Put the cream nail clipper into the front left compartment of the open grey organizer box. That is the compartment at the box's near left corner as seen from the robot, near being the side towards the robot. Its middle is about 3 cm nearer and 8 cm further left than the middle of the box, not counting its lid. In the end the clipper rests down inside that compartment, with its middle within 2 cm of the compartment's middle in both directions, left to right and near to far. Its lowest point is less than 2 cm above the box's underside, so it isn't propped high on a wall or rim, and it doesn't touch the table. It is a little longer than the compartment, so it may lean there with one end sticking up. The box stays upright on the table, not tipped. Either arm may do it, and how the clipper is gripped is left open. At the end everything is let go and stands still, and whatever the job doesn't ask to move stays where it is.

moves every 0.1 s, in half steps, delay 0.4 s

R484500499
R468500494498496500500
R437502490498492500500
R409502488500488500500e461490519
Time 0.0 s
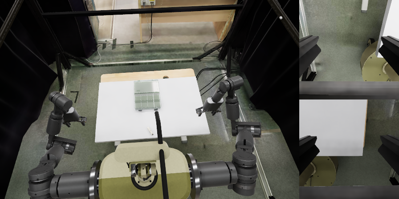C560 R592779380499600501600501506079e619743340 L381784364499600497599501511079e368748323

R391504485500484500500e454486523
R387506485498480500500
R383510484498480500500
R383512484498480498500
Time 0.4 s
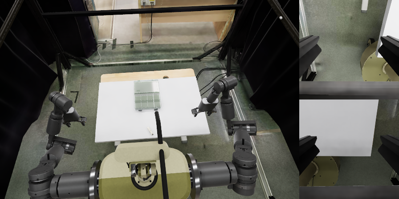C560 R580780378499600502600501510079e612743342 L381784364499600497599501511079e368748323

R385512484500478498500e429484515
R385514484500478500500e431482512
R385516484498478500500
R383520484498478498500
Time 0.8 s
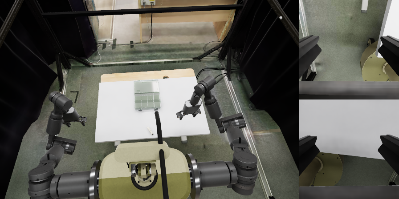C560 R555782375499600500597500523079e598741345 L381784364499600497599501511079e368748323

R387524485500480498500
R387526485500482500500
R395530485498484500500
R403534486498488498500
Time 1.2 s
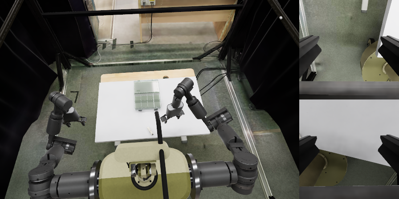C560 R526786372499600500592500539079e579738346 L381784364499600497599501511079e368748323

R423532487500492498500
R443530490
R462522494
R480514497e494486504
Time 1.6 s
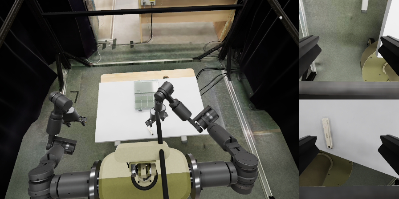C560 R506792370499600499588501547079e565736343 L381784364499600497599501511079e368748323

R494508498e503488508
hold
hold
hold
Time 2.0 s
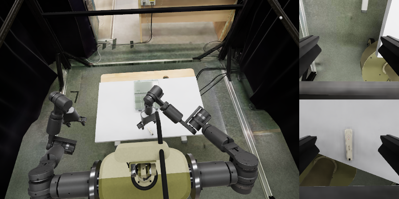C560 R497797369500600500587500549079e558734341 L381784364499600497599501511079e368748323

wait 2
R506510498500498500468
R508518497500498500468
R506528496500498500477
R506536498
R504530498500498500506
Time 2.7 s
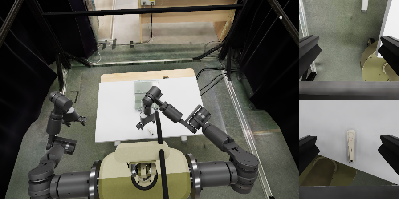C560 R497798369500600501587500550071e558733342 L381784364499600497599501511079e368748323

R502524500e508500503
R502516500e508496507
R502510498
R500504500500500500460
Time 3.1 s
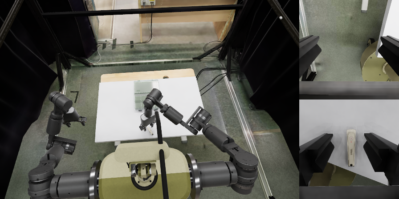C560 R497804368499600500586500551045e560736341 L381784364499600497599501511079e368748323

R500500500500500500460
R500500500500500500467
R502500500500500500487
R500500500500500500487
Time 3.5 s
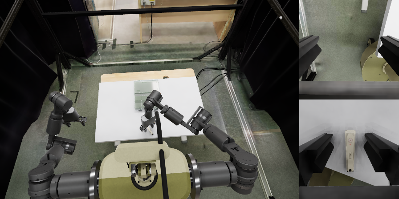C560 R498807368500600501586500551034e561736341 L381784364499600497599501511079e368748323

R500500500498500500487
hold
hold
hold
hold
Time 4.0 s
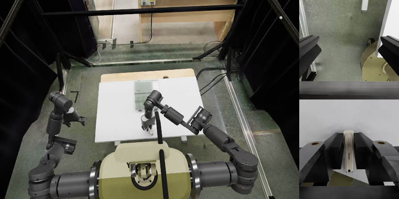C560 R498806368500600500586500551014e561736341 L381784364499600497599501511079e368748323

R498490504
R495478510
R488456527514500507490
R481438545525500516490
R478434563540500525490
R473434574552500531490
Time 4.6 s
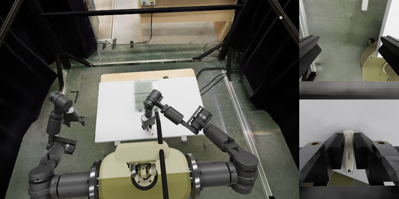C560 R497803370499600502586500551014e563736342 L381784364499600497599501511079e368748323

R473442570556498534490
R482456567556498534490e587542492
R482466563554498534490
R482472565554498532490
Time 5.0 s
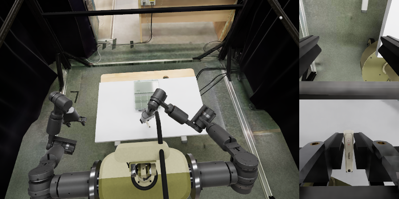C560 R492790381482594528586501551014e570738343 L381784364499600497599501511079e368748323

R482484561544500525490
R482492555535500520490
R487496541523500514490
R492502526512498507490
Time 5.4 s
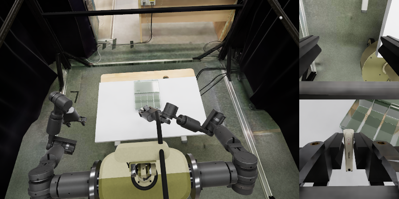C560 R487781396460566563585502552014e586747340 L381784364499600497599501511079e368748323

R497502512
hold
hold
hold
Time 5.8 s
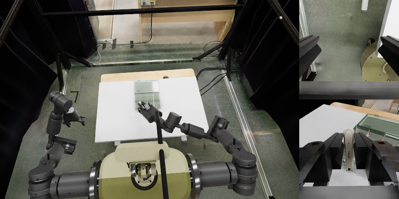C560 R483779405453549574585502553014e593753335 L381784364499600497599501511079e368748323

R495500510
R491496517
R480502531
R471506544500502500490
R478528537
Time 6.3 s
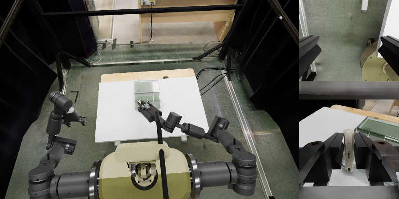C560 R484780406453549574585501553014e592752335 L381784364499600497599501511079e368748323

R484548525
R491548511
R498546502
R500536498
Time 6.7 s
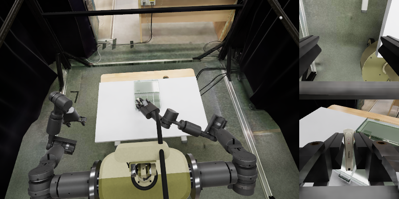C560 R479784414454549574585501552014e588752335 L381784364499600497599501511079e368748323

R500530498
R500520500
R500510498
R500504498
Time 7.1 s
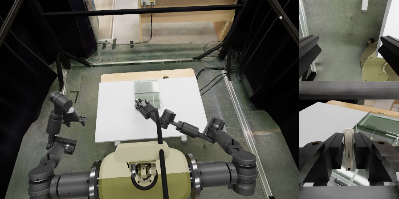C560 R479793415454549574585501552014e587754333 L381784364499600497599501511079e368748323

hold
hold
hold
R500500500502500500514
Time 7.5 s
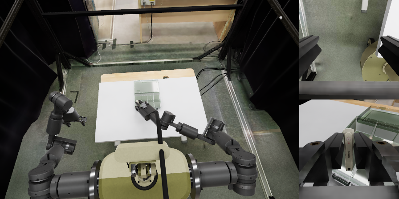C560 R479795415454549574585501552014e587755332 L381784364499600497599501511079e368748323

R502502500502500498510
R500500500500500498508
hold
hold
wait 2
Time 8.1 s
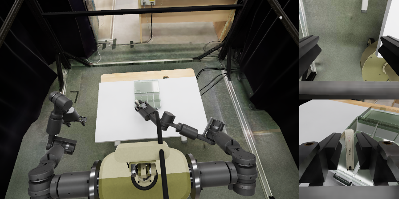C560 R478795415454548575585501552022e587755332 L381784364499600497599501511079e368748323

R502492498
R502486498
R507470492500500500540
R509456485500500500540
R513452479500500500540
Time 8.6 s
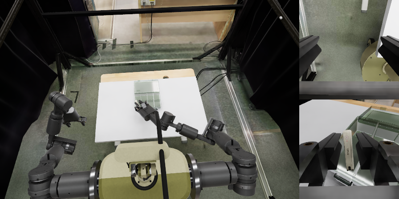C560 R478795415454548575585500552022e587755332 L381784364499600497599501511079e368748323

R518450473500500500526
R518456471500500500514
R518462473500500500506
R515476481
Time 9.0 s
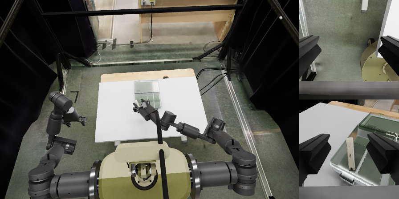C560 R479786411454548574585501553064e589754334 L381784364499600497599501511079e368748323

R509486489
R504494494
hold
hold
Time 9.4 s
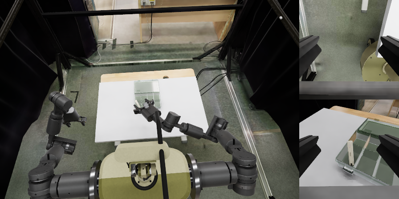C560 R483777405453548574585501553076e591753335 L381784364499600497599501511079e368748323

hold
hold
hold
hold
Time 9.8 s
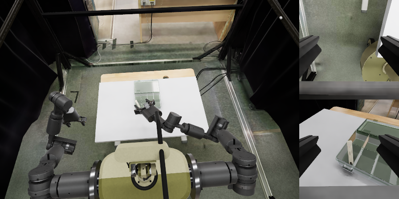C560 R484777405453548574585501553076e592753335 L381784364499600497599501511079e368748323

hold
hold
hold
hold
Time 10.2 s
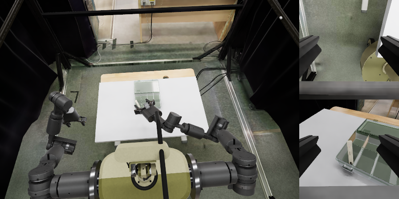C560 R484777405454548574585501553076e592753335 L381784364499600497599501511079e368748323

hold
hold
hold
hold
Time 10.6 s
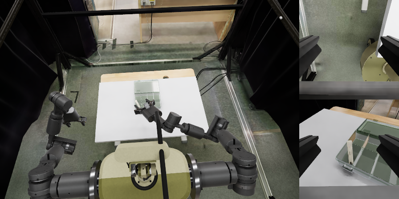C560 R484777405454548574585501553076e592753335 L381784364499600497599501511079e368748323

done
